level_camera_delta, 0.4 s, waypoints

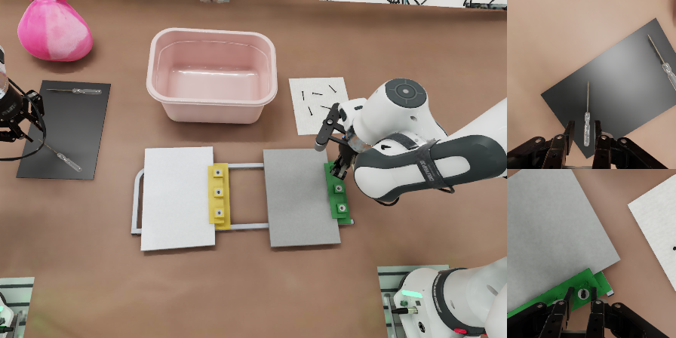R 308 803 337, 0 100 0, 45 0 89, 22. L -443 742 371, 0 100 0, 56 0 83, 27. Camera 859, 9 92 37, 99 -10 0

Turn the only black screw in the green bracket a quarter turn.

R500500500500500500478 L500500500500500500501
